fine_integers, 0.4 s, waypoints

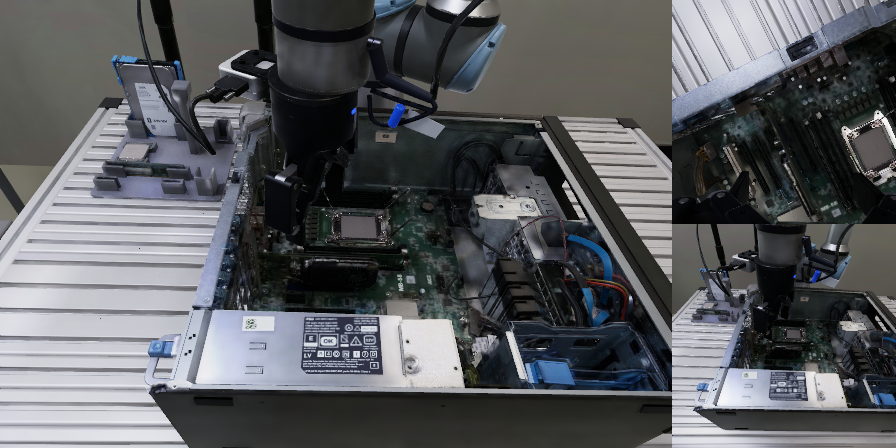R 429 -107 156, -2 2 -100, -88 47 3, 88. Camera 757 -111 482, -69 6 -72, 3 100 5
42943,-10732,15585,16047,-26893,-388,8760

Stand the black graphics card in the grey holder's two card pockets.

44219,-9267,12050,21842,-22591,-10,8760
